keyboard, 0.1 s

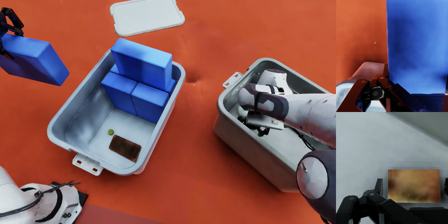R 384 826 288, -6 89 -46, -97 5 22, 88. L -495 426 454, 0 100 1, 26 -1 97, 71. Camera 855, 0 89 46, 100 0 0

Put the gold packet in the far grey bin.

R> r22 L> x39
